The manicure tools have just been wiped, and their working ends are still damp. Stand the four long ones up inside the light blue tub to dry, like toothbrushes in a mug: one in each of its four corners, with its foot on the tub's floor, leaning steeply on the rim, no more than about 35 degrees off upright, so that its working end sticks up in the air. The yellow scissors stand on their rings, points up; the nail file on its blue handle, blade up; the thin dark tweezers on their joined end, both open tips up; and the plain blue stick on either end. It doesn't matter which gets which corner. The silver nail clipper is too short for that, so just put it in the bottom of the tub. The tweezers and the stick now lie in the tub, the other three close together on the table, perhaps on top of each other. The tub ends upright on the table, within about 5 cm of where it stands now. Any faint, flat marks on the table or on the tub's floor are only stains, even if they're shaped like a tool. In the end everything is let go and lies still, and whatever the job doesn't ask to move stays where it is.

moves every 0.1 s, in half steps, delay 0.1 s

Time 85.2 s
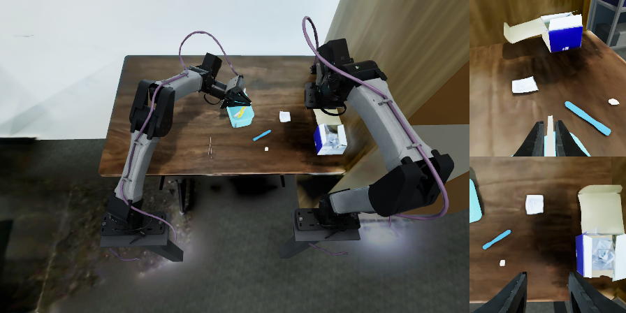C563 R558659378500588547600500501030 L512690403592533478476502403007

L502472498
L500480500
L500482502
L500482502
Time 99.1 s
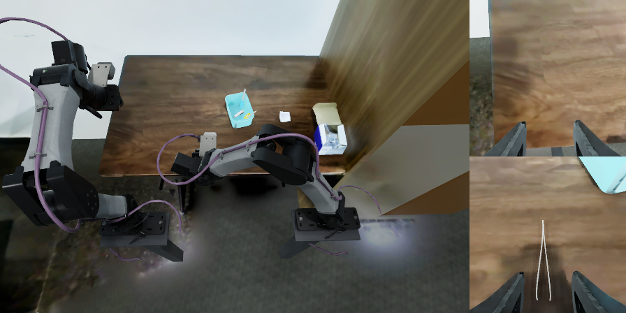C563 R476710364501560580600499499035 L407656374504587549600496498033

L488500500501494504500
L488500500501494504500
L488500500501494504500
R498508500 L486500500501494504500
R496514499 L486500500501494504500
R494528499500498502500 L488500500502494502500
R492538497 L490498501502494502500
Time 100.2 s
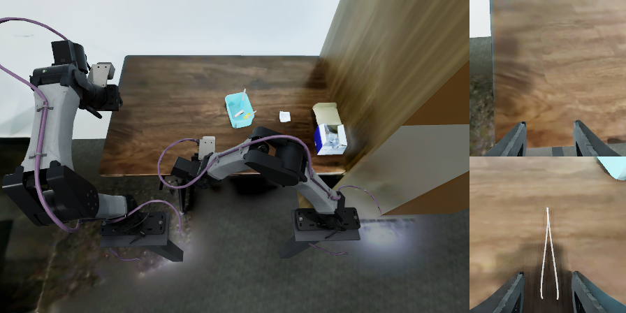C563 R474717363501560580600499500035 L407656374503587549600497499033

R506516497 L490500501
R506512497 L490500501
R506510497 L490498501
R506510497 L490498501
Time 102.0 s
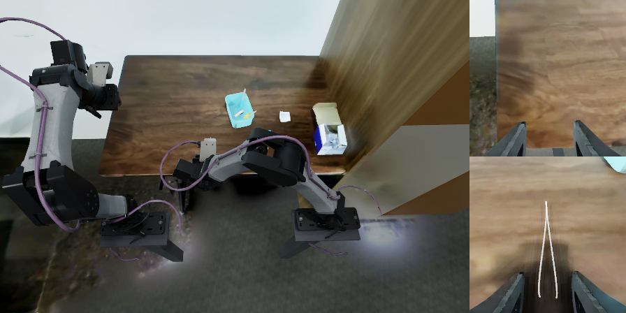C563 R475719363500559581600501500035 L406656374501587549600498501033

R502504498
R502504498
R502504498
R502510498
R500514498
R500514498496500497495
R500514498496500497495
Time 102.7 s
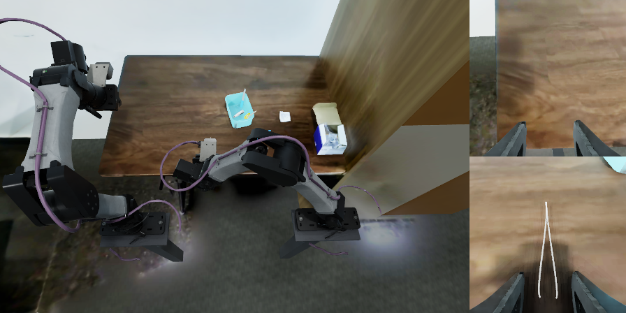C563 R475718363500559581600501500034 L406656374501587549600498501033

R500514498496500497492
R500514498496498497492
R499514496494498499492
R499514496494498497492
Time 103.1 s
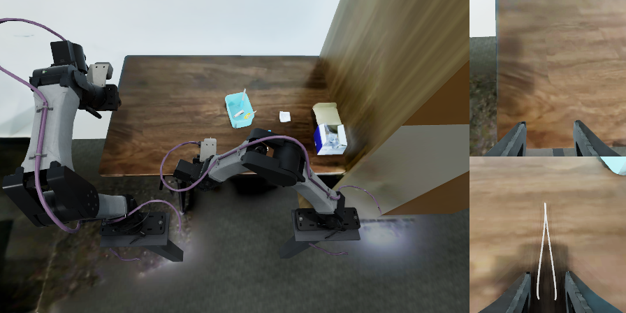C563 R475719364500558582600500499024 L406656374501587550600498501033

R501514496494498499492
R501514496494498497492
R501514496494498497492
R501514496494498497494
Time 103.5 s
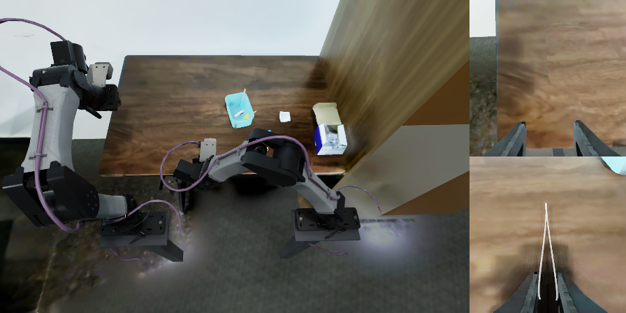C563 R475719364500558582600501499013 L406656374501587550600498501033

R501514496494498497494
R501514496494498497495
R501514496494498497495
R501502496494498499506
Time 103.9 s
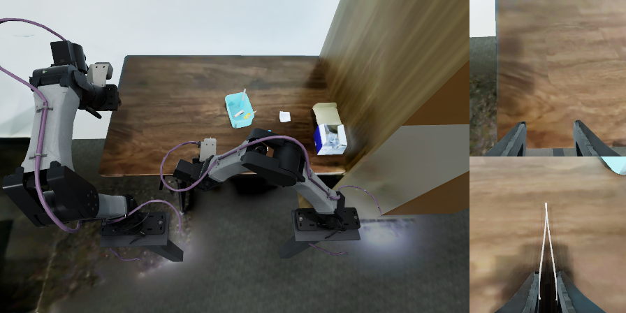C563 R475719364500558582600501499013 L406656374501587550600498501033

R498492498496498499500
R498470498496500501500
R499450496
R504424497492500503500
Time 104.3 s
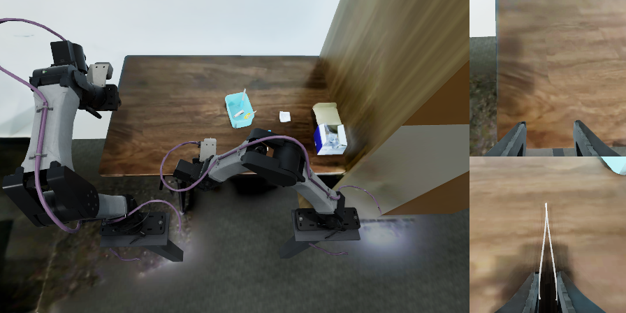C563 R475718364500558581600500499013 L406656374501587550600498501033

R508400499485502506500
R516372514472512516500
R523358527459520523500
R542354548441536532500
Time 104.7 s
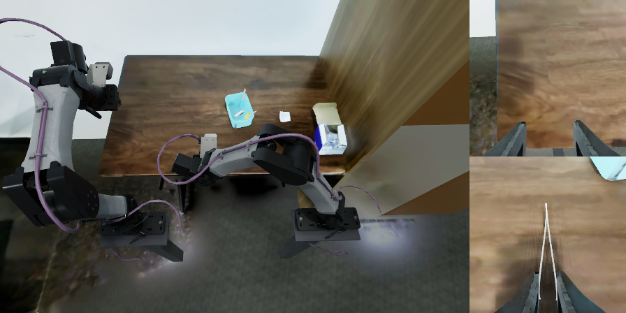C563 R476710362501567574600499499013 L406656374501587550600498501033

R559364554427544535500
R568384551418548539500
R569402540414550541500
R564422531415550547500
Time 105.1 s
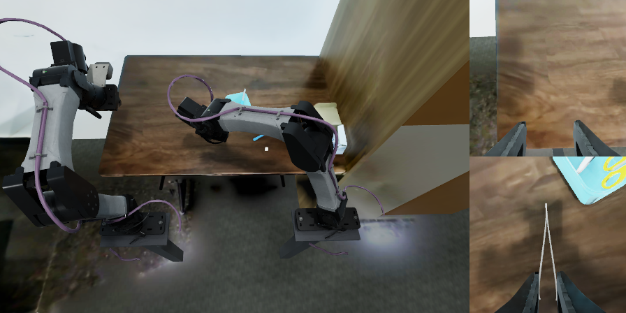C563 R482691376500587549595515473013 L406656374501587550600498501033

R553436529416550553500
R546454530419548560500
R540460534423548564500
R534462531435544560500
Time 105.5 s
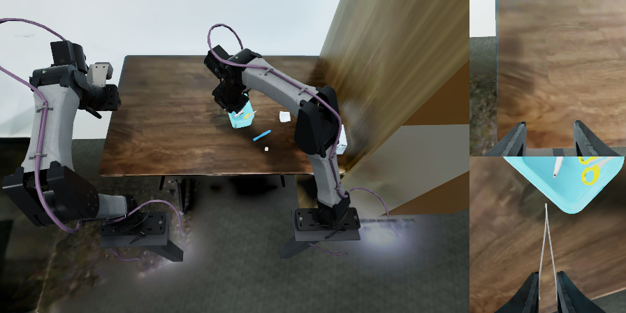C563 R491681388483597517577524441013 L406656374501587550600498501033

R524460533448540558500
R513486522460528541500
R504512513468520526500
R496532499476510511500
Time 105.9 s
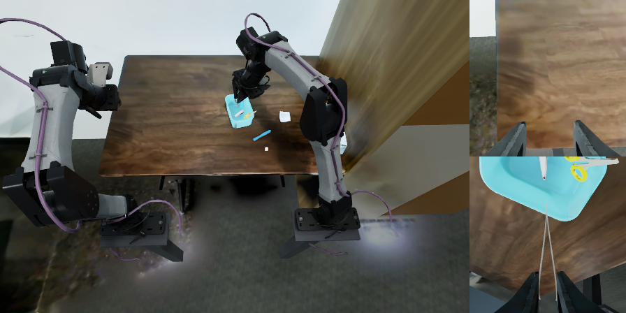C563 R499680396462593499556522420013 L406656374501587550600498501033

R495540495483506504500
R498528498490504501500
R500518498494504501500
R501508504498502500500
